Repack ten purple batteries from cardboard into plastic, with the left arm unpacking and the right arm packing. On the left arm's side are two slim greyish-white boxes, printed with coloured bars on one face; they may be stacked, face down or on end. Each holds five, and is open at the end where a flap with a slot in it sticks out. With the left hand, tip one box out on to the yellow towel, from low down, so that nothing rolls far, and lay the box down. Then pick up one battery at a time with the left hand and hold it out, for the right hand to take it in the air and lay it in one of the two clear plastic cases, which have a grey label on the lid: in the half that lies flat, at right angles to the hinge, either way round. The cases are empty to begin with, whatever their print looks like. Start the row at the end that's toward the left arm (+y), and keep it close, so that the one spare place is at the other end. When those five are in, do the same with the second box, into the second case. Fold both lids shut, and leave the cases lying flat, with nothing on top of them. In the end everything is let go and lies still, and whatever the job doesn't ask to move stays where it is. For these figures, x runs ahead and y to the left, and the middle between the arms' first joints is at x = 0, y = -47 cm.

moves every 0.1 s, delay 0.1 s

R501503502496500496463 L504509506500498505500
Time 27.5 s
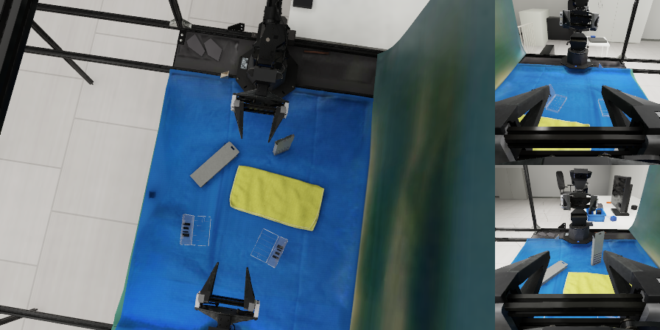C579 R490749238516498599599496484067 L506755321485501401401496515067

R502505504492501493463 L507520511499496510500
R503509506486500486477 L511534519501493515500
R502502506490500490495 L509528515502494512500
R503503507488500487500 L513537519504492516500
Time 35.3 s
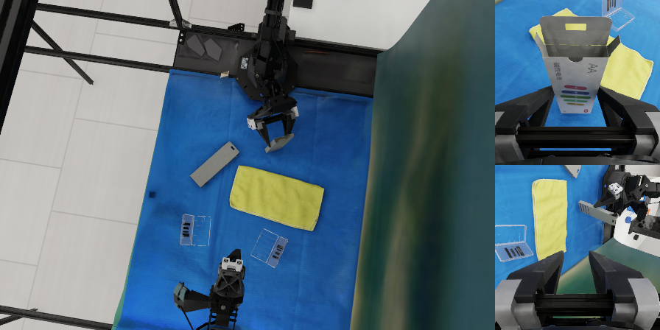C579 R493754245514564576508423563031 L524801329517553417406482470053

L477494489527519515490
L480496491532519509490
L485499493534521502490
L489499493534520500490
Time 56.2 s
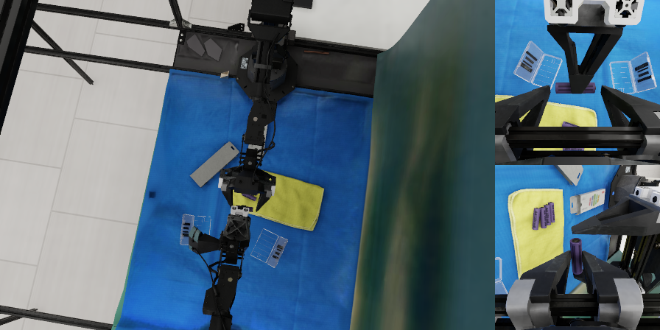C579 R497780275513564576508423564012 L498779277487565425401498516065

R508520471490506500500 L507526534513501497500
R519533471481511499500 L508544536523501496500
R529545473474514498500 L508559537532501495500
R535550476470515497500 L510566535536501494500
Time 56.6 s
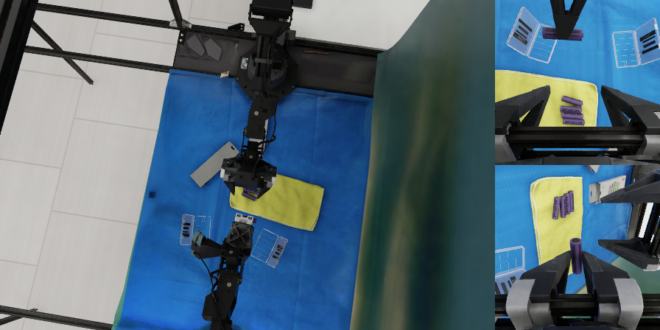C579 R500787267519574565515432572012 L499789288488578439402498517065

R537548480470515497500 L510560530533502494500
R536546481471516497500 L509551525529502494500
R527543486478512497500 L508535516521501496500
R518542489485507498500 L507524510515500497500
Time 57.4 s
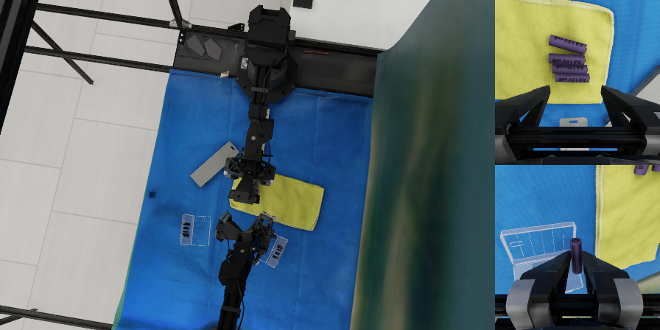C579 R516815258533592521534468588012 L501814301495598483402498520065

R500502497 L503500498
R500501496 L504499498
R500502496 L503499498
R499501496 L503500498
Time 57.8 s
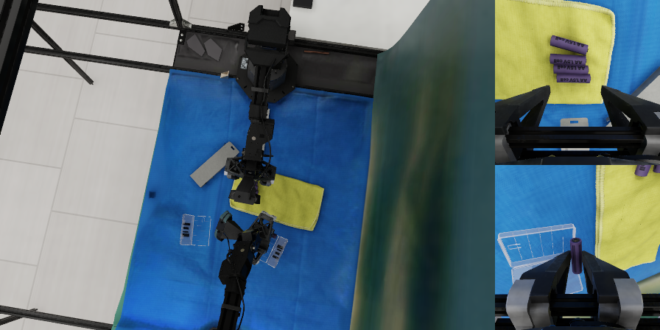C579 R516816259533592521534468588012 L502814301495598483402498520065

R499501497
R499501496
R499501496
hold
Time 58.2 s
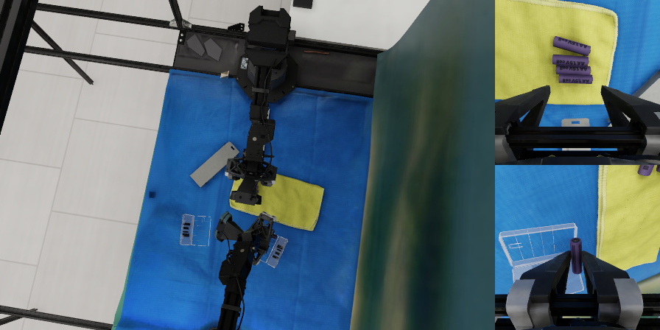C579 R516816258533592520533468589012 L502814301495598483402498519065

hold
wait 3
R504502500 L499508498499502500500
R507504501501501500500 L500519497500503500500
R506508501 L500521498
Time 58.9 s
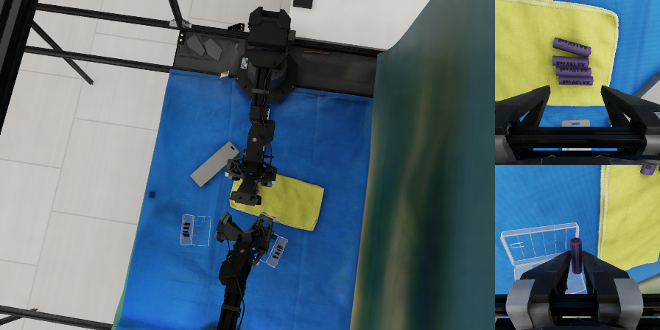C579 R516816258533592520533468589012 L502815300495598483402499520065

R504512500 L500519501
R502514499 L500512504
R502514499 L500508505
R501513499 L500505506
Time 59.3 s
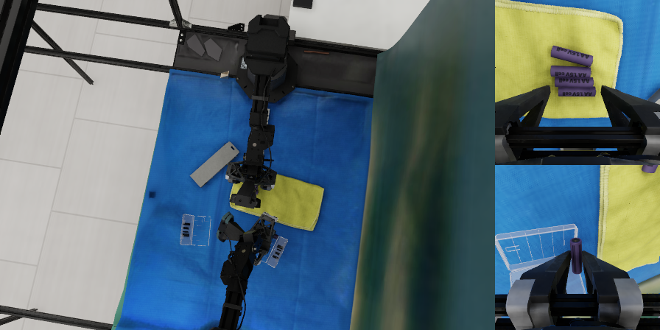C579 R517819258534592521534467588012 L502820298495598482402499521065

R501511500 L500504506
R499509500 L500503506
R497508500 L500504506
R497505501 L500503504
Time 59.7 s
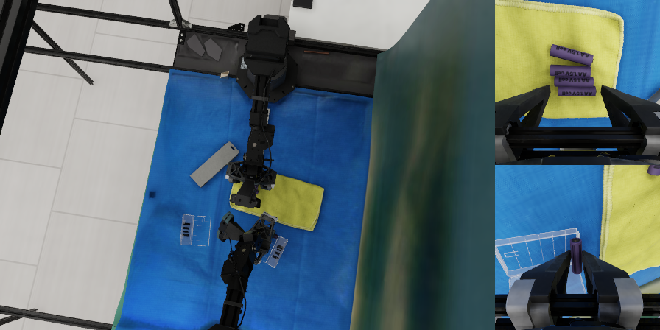C579 R517821258534592521534467588012 L502820299495598483402499521065

R496505501 L500502502
R497504501
R497505500
R497505500
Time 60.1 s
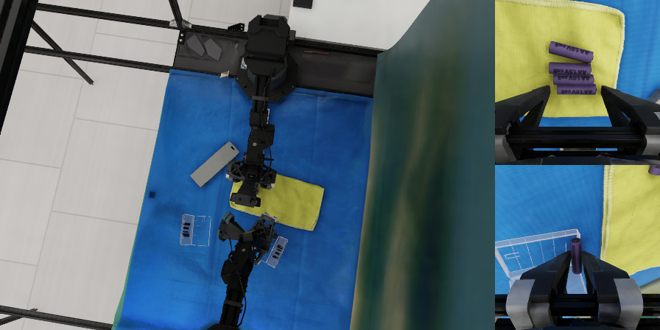C579 R517821258534592521535467588012 L503821300495598483402498521065

R497505500
R496504501
R498504500
R499502501
hold
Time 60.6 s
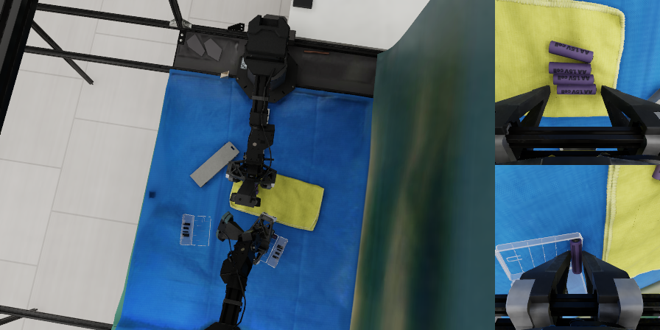C579 R517822258534592520534468588012 L503821300495598483402498521065

hold
hold
R500499502
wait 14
L500498501
L500499503
L500500502
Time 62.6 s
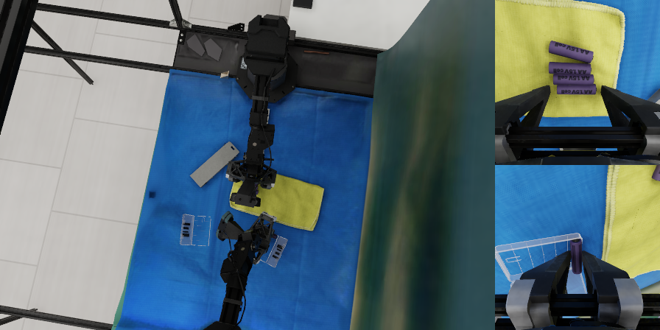C579 R517822258534592520534468588012 L503821300495598483402498521065

L500500501
hold
hold
hold
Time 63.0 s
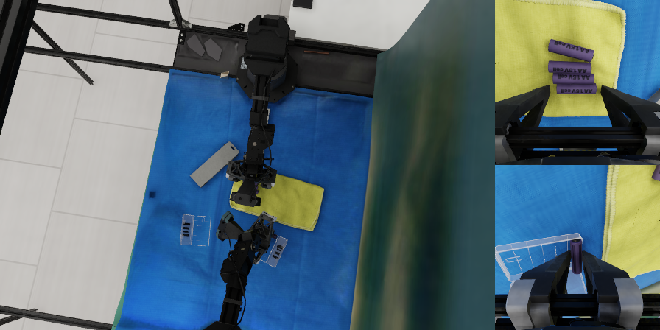C579 R517822258534592520534468588012 L503821300495598483402498521065

hold
R500499499500500500519 L499500501500501500476
R500499499500500500519 L499499500500501500476
R500500499500500500512 L500499500500500500486
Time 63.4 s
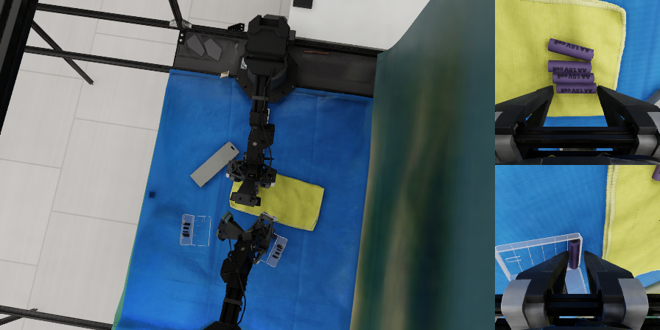C579 R517822258534592520534468588024 L503822300495598483402498521052

L499499500500500500494
L499499500499500500494
L499499500500500500494
L500499500500500500504
R499498499
R499495498
R500483499 L500487499
R501470499 L500474498
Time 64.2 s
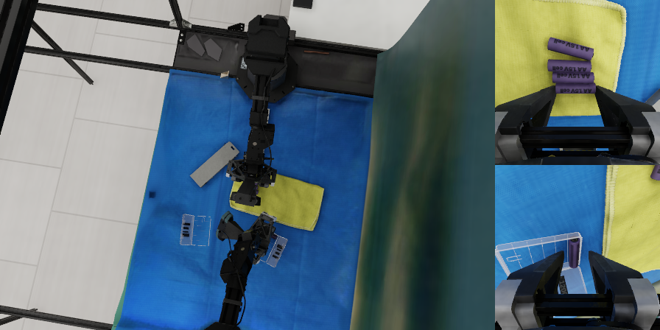C579 R516821258534592520534468588030 L503821301495599484402498521048

R495452503504497500500 L498457491493500501500
R491439507509495500500 L496444482487499502500
R480433512518490501500 L495441470479498504500
R471434514525486502500 L492442461472498505500
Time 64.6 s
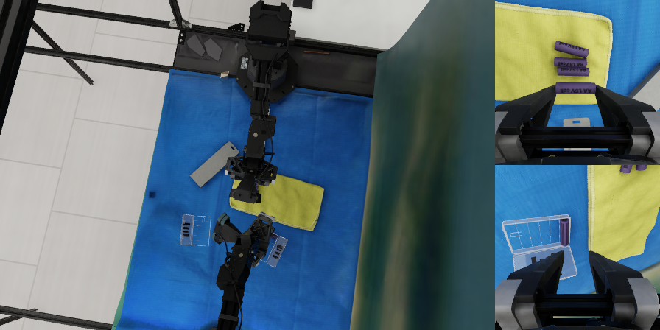C579 R514805259532590528530462588030 L502808298493597475402499521048

R464438514528483502500 L492444457468497506500
R463441513529483502500 L492445456468497507500
R467453514525485502500 L492452462472498506500
R472463517522487502500 L493458467475498505500
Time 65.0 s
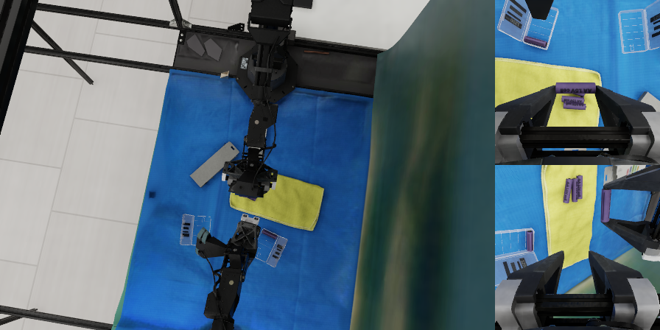C579 R502782265521575562513435575030 L500790285489581443402499518048

R484486520514493502500 L494467474481498503500
R493503523508497503500 L494475480485499503500
R499515521 L496484487491500501500
R502515519 L498490492495500500500
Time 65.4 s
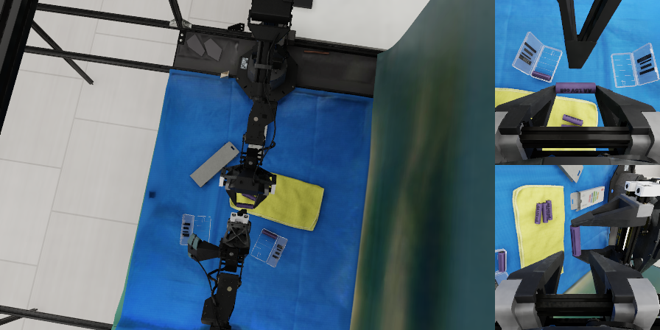C579 R497777271514564575507423564030 L498781278487568428401498516048

R502507514 L499493495
R502503509 L498494496
R501500505 L499494496
R501499504 L498495496
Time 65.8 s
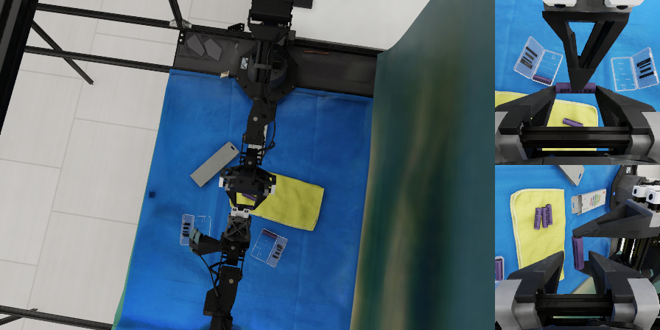C579 R497780274513564576508423564030 L498781277487567426401499516048

R501500504 L498495496
R502499504 L499496497
R501499503 L499498499
R501500502
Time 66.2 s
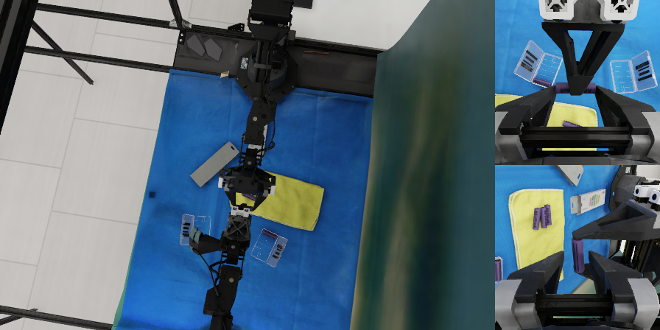C579 R497780275513564576508423564030 L498779276487565425401499516048

hold
hold
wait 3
R501500500500500500478
R500499500500500499478
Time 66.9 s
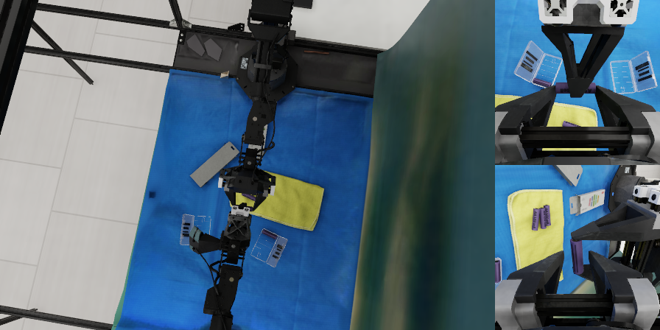C579 R497780275513564576508423563020 L498779276487565425401499516048

R500500500500501500489
hold
hold
hold
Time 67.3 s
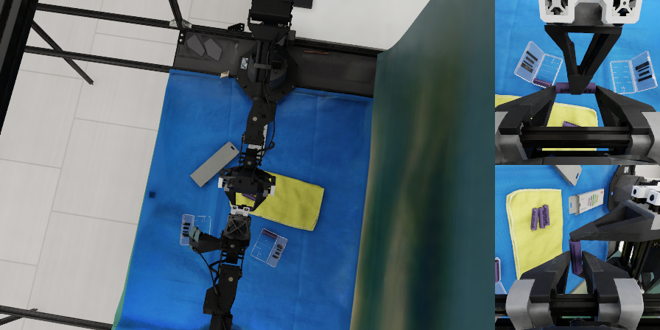C579 R497780276513564576508423563013 L498779276487565425401499516048

R500501499499500500504
hold
hold
hold
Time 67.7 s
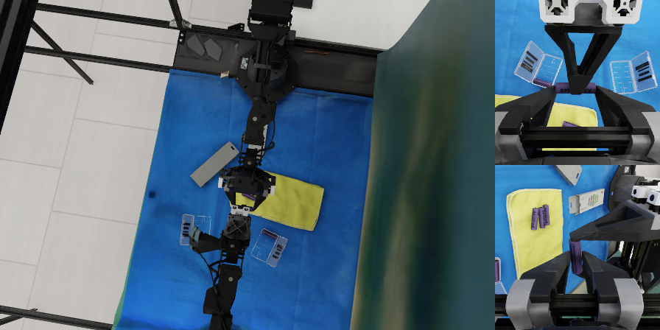C579 R497780276513564576508423563013 L498779276487565425401499516048

hold
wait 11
L500500500500501500519
L500500500500500500519
L501500500500500500512
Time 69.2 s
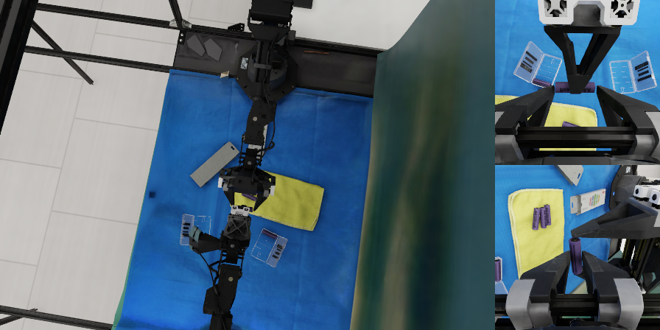C579 R497780275513564575508424564013 L498779276487565425401499516059

hold
hold
hold
hold
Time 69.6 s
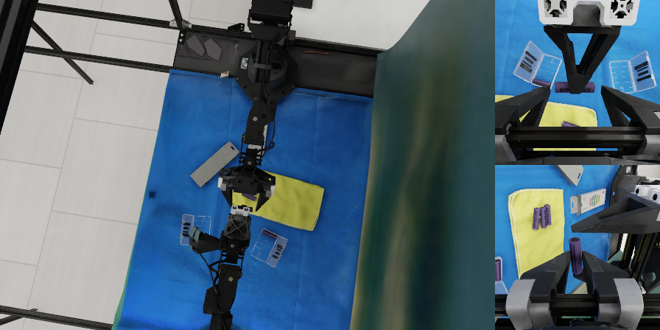C579 R497780275513564575508423564013 L498779276487565425401499516065

R499503489 L503503510
R498506477499501500500 L504505520501500500500
R509520470491506500500 L505521528510501498500
R519534469482510499500 L506536531517502497500
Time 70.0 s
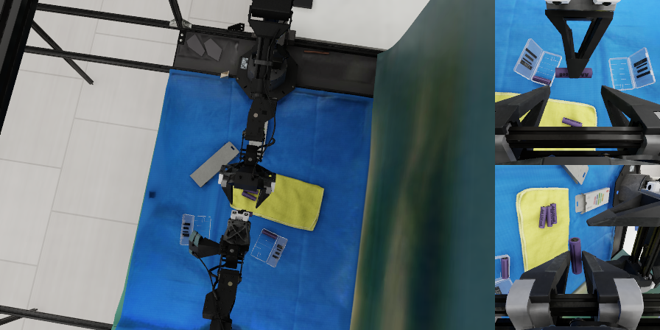C579 R497782271514566574509425565013 L498780280486566426401499517065

R529547471475514497500 L508551529525503495500
R535553473471515496500 L509558527529503494500
R536552476470515496500 L509560524531503494500
R537550478471515497500 L508555521529503494500
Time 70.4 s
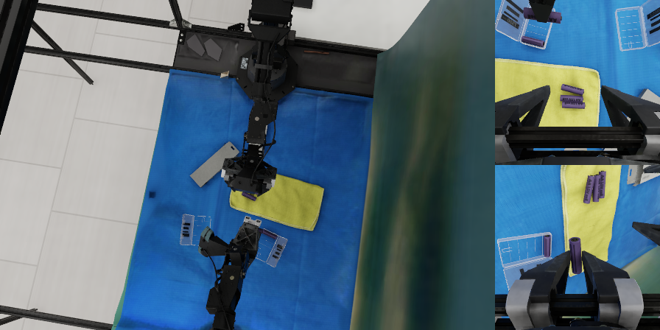C579 R506799260526584548522447582013 L500795289488585448402499521065

R527545485479512497500 L507547517525503495500
R519542490486508498500 L507540515522503495500
R509531497493502498500 L506530511516502496500
R504524500497500499500 L505522508512501497500
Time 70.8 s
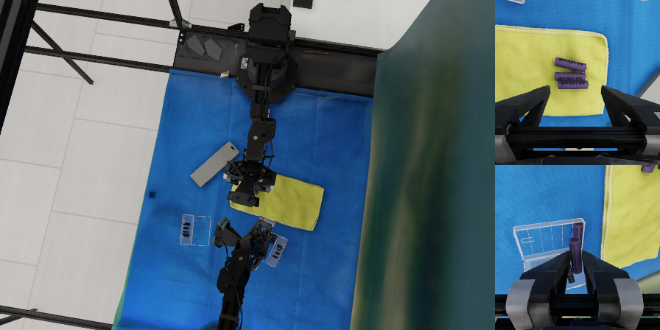C579 R515817254532592521534468589013 L501811295493597477403499526065

R503511502 L505512505507500499500
R501504500 L504506502503500500500
L503503502
L502503501
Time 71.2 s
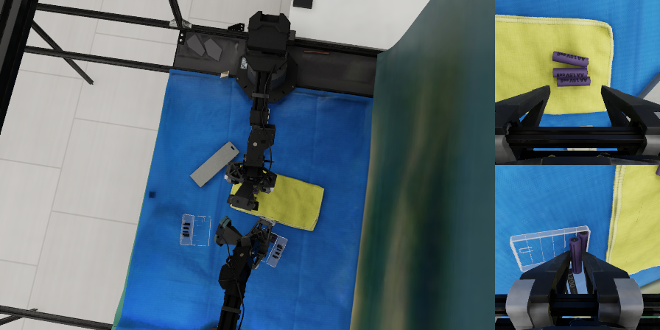C579 R515820255532592521534468588013 L502814296493598482404498527065

L502503501
L503503502
L502502501
L501502501
L500501501
